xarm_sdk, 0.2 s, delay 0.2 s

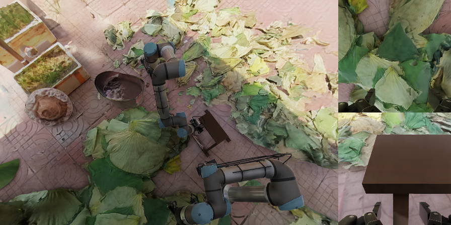R -144 158 110, -72 -10 -69, -13 99 0, 65. L 379 614 617, 47 2 -88, -2 100 1, 87. Camera 295 418 1712, -14 -29 -95, -90 44 0
right.set_servo_cartesian([-143.7, 158.0, 110.1, 180.0, -46.2, -172.3])
right.set_gripper_position(627)
left.set_servo_cartesian([378.6, 614.0, 617.4, 179.2, 28.0, -179.4])
left.set_gripper_position(848)

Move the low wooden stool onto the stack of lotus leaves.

right.set_servo_cartesian([-145.2, 157.8, 108.0, 179.9, -46.2, -172.3])
right.set_gripper_position(237)
